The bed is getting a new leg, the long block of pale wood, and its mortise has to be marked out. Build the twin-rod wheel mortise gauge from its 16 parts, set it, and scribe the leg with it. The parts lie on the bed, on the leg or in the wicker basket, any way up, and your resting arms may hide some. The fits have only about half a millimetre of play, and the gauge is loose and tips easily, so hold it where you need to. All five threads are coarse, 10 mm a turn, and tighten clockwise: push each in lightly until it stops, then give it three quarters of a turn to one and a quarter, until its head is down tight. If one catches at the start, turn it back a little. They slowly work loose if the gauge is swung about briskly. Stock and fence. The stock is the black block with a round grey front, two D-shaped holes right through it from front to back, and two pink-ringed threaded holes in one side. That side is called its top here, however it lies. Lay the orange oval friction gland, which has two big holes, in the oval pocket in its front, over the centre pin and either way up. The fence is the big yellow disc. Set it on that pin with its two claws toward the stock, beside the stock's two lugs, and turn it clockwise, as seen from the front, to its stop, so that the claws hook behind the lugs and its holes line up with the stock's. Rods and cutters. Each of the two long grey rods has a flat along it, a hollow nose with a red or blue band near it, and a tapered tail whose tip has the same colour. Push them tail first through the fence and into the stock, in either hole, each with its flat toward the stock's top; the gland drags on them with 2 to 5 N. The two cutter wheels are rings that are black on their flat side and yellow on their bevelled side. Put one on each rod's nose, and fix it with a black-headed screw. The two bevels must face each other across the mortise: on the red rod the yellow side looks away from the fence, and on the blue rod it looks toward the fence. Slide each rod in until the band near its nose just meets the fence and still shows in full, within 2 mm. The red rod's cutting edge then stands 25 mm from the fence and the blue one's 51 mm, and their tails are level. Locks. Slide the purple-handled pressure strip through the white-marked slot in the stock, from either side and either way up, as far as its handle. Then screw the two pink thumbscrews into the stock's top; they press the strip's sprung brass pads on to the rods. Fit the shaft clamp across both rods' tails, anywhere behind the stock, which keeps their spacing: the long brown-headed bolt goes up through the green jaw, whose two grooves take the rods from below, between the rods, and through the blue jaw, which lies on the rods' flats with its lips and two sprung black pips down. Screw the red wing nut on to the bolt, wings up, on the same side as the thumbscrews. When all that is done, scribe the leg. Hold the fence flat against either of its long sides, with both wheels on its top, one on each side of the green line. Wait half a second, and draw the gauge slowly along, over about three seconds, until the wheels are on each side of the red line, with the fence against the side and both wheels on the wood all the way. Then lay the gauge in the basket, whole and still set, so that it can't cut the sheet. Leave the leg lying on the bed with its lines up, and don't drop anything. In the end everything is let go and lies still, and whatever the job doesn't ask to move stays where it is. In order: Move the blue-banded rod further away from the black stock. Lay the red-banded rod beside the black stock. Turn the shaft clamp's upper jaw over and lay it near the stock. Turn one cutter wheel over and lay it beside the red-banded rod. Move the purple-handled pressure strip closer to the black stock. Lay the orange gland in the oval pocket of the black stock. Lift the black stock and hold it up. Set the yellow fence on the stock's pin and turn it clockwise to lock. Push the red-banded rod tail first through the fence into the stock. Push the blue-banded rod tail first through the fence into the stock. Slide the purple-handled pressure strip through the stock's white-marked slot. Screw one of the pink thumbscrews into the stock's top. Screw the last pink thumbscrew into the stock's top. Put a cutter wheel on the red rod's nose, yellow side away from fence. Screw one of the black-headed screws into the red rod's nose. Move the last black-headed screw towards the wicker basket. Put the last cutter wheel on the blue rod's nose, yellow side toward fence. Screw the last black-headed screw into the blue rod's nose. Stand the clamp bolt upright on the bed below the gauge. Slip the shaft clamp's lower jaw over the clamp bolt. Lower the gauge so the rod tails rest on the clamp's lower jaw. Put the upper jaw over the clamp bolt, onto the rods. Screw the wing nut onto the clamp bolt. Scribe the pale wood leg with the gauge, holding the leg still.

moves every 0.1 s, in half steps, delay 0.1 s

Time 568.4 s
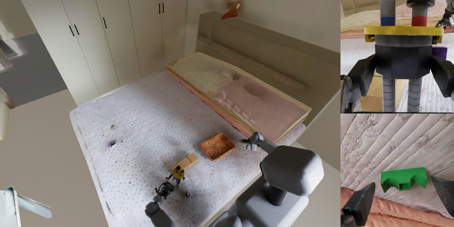C548 R686874494508587549401500515077e713776378 L514836393559497580580515442064e519796271

R500512507
R498514506
R500514507e482520498
R500512507e482522495
